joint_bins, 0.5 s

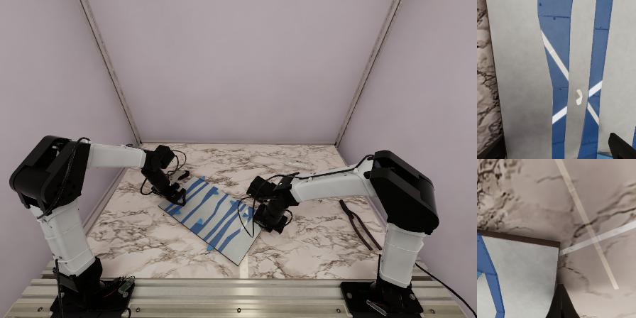R joints 56 109 67 -38 0 85, 206 -95 14, 10 15 -98, -48 -86 -17, 0. L joints -19 107 66 -42 13 14, 326 255 23, 7 -26 -96, -54 -82 18, 94. Camera -160 7 647, 77 -1 -64, 0 -100 2

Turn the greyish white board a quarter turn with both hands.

102 143 151 113 110 122 0 112 98 96 133 125 65 255
